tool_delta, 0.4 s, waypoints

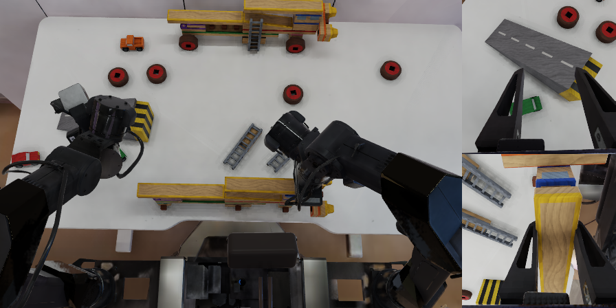R 146 803 201, -2 100 1, -2 1 -100, 31. L -270 752 331, -33 65 69, 88 -5 47, 47. Camera 954, 0 95 32, 100 0 0

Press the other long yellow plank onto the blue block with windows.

R501500504499501500469 L500500500500500500501
